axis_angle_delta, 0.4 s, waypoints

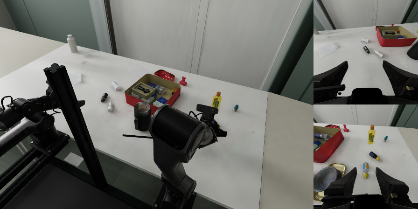R 296 -305 90, 78 10 -62, 13 -99 -1, 53. L 166 281 126, 88 -6 -46, -10 -99 -5, 100. Camera -285 -358 703, 67 32 -67, 43 -90 0

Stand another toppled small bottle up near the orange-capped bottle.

right position: 3.7 0.7 -7.6; rotation: -0.65 0.61 -0.45 1.2; gripper: 5.3
left position: 0.0 0.0 0.0
